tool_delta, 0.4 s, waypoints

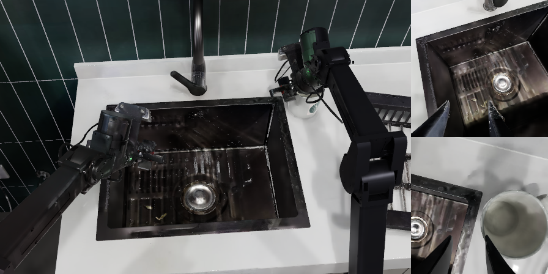R 225 869 766, -15 88 45, 95 0 32, 38. L -153 841 577, 19 72 67, 96 0 -28, 44. Camera 981, 0 81 58, 100 0 0

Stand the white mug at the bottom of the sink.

R502518497502500498501 L500500500500500500501
